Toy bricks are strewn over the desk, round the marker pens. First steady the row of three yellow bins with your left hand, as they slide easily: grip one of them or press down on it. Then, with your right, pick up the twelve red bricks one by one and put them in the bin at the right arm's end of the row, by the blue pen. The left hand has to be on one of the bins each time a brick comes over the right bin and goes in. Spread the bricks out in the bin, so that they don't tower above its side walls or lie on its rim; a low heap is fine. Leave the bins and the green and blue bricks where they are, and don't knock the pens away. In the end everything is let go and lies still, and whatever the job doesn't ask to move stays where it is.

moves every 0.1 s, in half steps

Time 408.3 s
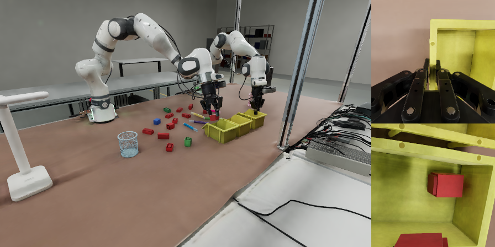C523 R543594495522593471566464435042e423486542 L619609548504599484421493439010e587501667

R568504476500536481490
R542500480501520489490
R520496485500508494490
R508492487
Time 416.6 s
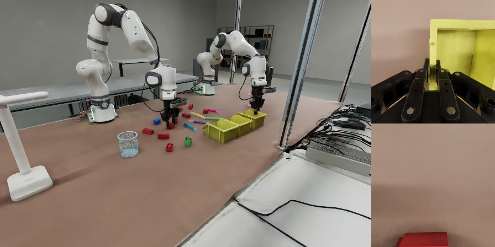C523 R479620526500600500431500428042e404468550 L619609548504599484421493439010e587501667

R498502501500500500460
R498482501500500500460
R498462501
R508428498498492501490
R517394494497484499490
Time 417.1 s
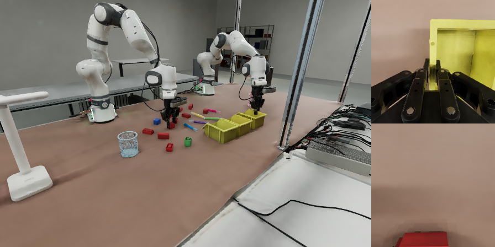C523 R480618526501600500431501427042e403467551 L619609548504599484421493439010e587501667

R553376483493458498490
R583372471489436497490
R612392457485420499490
R629418450481414500490
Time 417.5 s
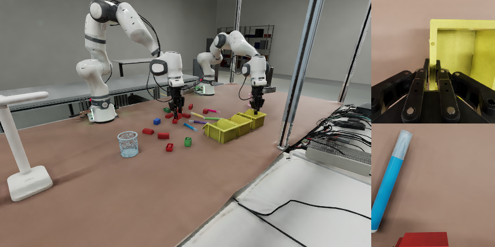C523 R493601524506600497454500411042e399465552 L619609548504599484421493439010e587501667

R641444443480412502490
R651464440478412503490
R659480438477412506490
R662490437475412508490
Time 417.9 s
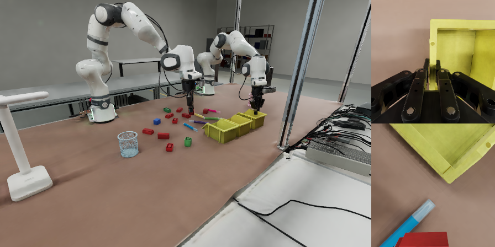C523 R514593517511599491495491401042e406470549 L619609548504599484421493439010e587501667

R662496437475414508490
R660500437474416511490
R648502439474424511490
R637504443476430510490
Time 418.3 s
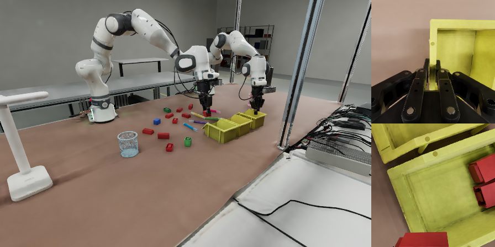C523 R535594510514598485534481408042e419481545 L619609548504599484421493439010e587501667

R617504452478440509490
R602502456480448509490
R569498467484466507490
R541494476487478506490
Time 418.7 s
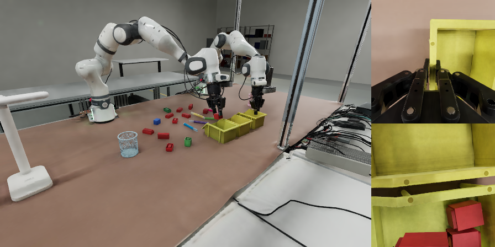C523 R549596506517597482554476419042e427491542 L619609548504599484421493439010e587501667

R520490483492488507490
R506486487492490507490
R503484489492492507490
R501484491492492507490
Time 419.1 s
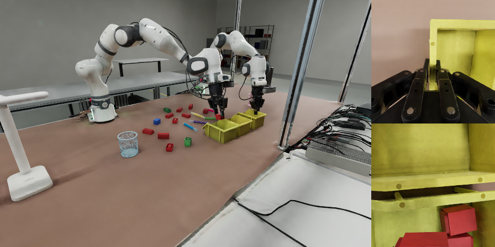C523 R550595505516597481556475421042e428493541 L619609548504599484421493439010e587501667

R502488493495494504490
R501494497
hold
R499504498
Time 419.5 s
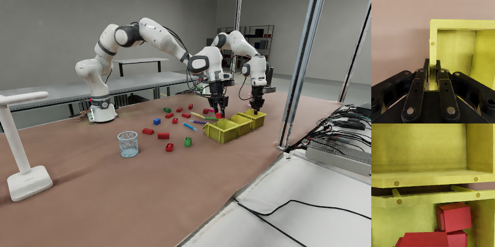C523 R550594504516597480558474423042e428493541 L619609548504599484421493439010e587501667

R500504500
hold
hold
hold
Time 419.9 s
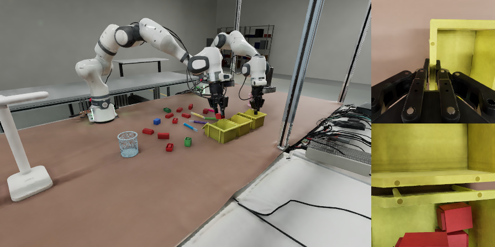C523 R550595504515597480559474423042e429493541 L619609548504599484421493439010e587501667

hold
R504524499
R510548499
R515570499
R520584498
R523582499
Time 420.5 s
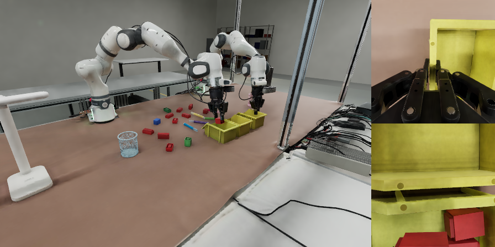C523 R550604504514597480560476423042e431498540 L619609548504599484421493439010e587501667

R523576499
R520562498
R520550496496504495490
R522534489496504495490
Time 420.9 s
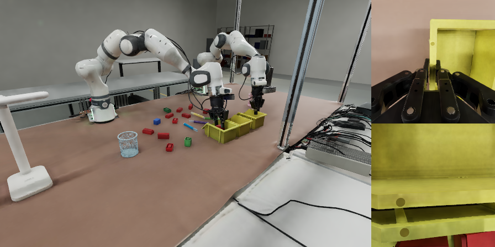C523 R552614504514597481560477424042e434504539 L619609548504599484421493439010e587501667

R524524484496504495490
R522514484496506495490
R517510488497504497490
R506506494497504497514
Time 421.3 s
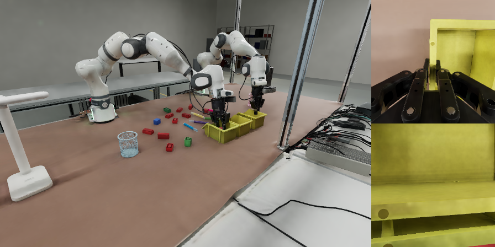C523 R554617503514597481560476424042e436508539 L619609548504599484421493439010e587501667

R497502499497504497509
R492494501497504497509
R488486502
R484464503
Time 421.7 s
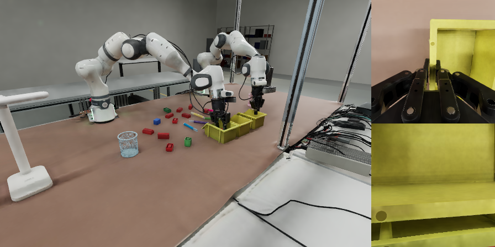C523 R554617503515597481560476424051e436508539 L619609548504599484421493439010e587501667

R480442504
R473404507
R463376510
R453368549504522501500
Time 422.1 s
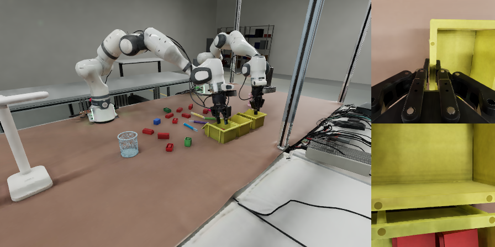C523 R555605502517596479559473424051e433502540 L619609548504599484421493439010e587501667

R443370590513540500500
R443414641519556500534
R444458678523566499534
R448496696523570501533
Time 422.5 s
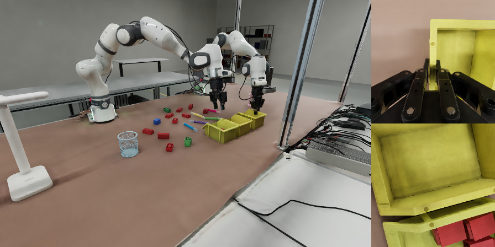C523 R551592520514597482539478410071e429491546 L619609548504599484421493439010e587501667

R451518699523572501520
R452522690522574503507
R454518683522574503500
R456512676520576504500
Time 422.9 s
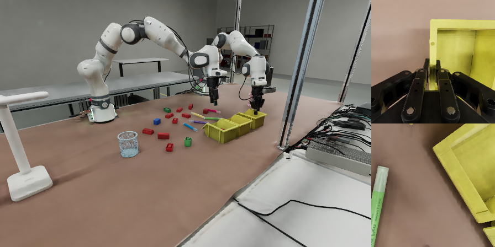C523 R548596550508599489507489401085e429489556 L619609548504599484421493439010e587501667

R458508674518576505500
R460506667516574505500
R463506659515570506500
R468506641513564506500
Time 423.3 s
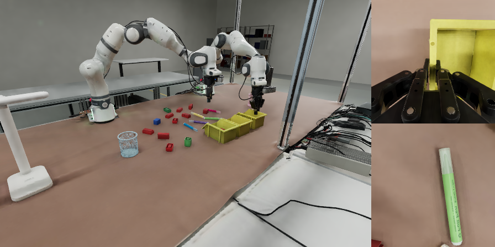C523 R543597576503600495474496403085e429489564 L619609548504599484421493439010e587501667

R474506626512560505500
R482506605510552505500
R487508590510546505500
R494508559508532504500
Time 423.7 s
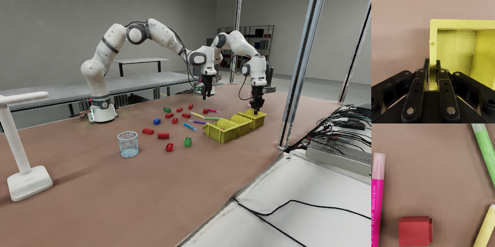C523 R540598592501600498454499411085e429490570 L619609548504599484421493439010e587501667

R498506532505522503500
R500504513505516503500
R497502505503512503500
R497500505503512503500
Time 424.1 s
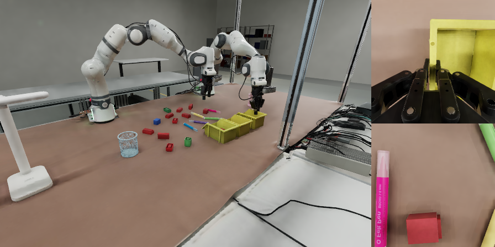C523 R541599594500600499451499413085e430491571 L619609548504599484421493439010e587501667

R497500509503510501500
R497500509503508501500
R496500508
R497500505
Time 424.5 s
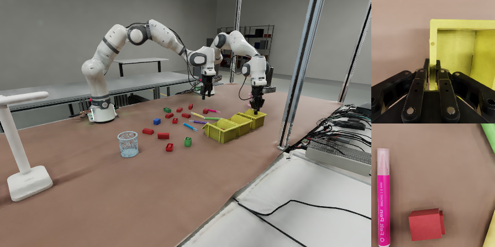C523 R540599595499600500448500415085e430491572 L619609548504599484421493439010e587501667

hold
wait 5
R506528500500494500500
R513554500500486500500
R515584499500482500500
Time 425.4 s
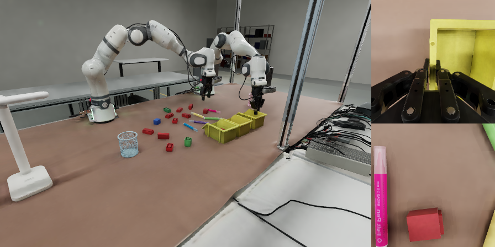C523 R540602595498600500448499415085e431493572 L619609548504599484421493439010e587501667

R521604500501480497500
R521600500501484496500
R520590498501488496500
R509562495500490494500
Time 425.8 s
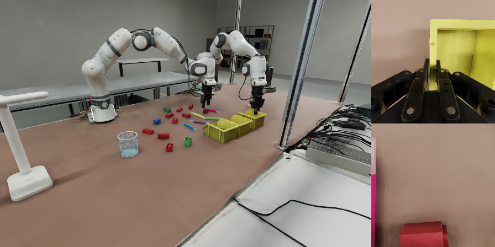C523 R540616595497600500451499413085e435500573 L619609548504599484421493439010e587501667

R502540493500490494500
R502518493500490494500
R499506492498490494500
R499500492498492494500
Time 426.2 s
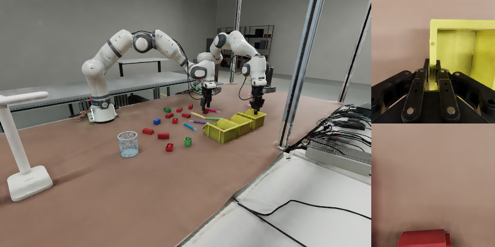C523 R540620596497600501452499412085e436502573 L619609548504599484421493439010e587501667

R499500492498492494500
R499500492499492496464
R499500490499492496464
R497498490499492496464
